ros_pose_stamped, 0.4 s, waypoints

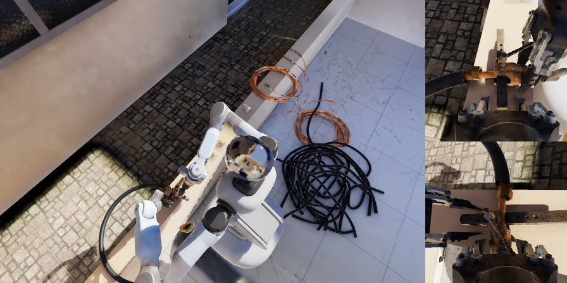R 306 183 23, 19 45 -87, 14 -89 -43, 53. L 334 231 32, 7 -45 -89, -99 -14 0, 41. Camera -61 317 1385, 28 -37 -89, -80 -61 0
right_pose: {position: {x: 0.3062, y: 0.1831, z: 0.0233}, orientation: {x: -0.966, y: -0.047, z: -0.110, w: 0.229}}
right_gripper: {position: 0.0525}
left_pose: {position: {x: 0.3337, y: 0.2312, z: 0.0316}, orientation: {x: 0.735, y: -0.637, z: 0.177, w: 0.154}}
left_gripper: {position: 0.0413}

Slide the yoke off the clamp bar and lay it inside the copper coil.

right_pose: {position: {x: 0.3068, y: 0.1834, z: 0.0230}, orientation: {x: -0.966, y: -0.044, z: -0.108, w: 0.229}}
right_gripper: {position: 0.0000}
left_pose: {position: {x: 0.3341, y: 0.2315, z: 0.0310}, orientation: {x: 0.734, y: -0.637, z: 0.180, w: 0.151}}
left_gripper: {position: 0.0000}
